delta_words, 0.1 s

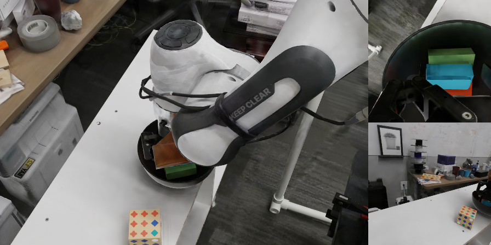R -10 741 470, 0 100 2, -98 0 -19, 76. Camera 790, 0 79 61, 100 0 0

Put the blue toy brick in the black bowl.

R up 35 near 1 tipnear 1 ccw 1 open 1
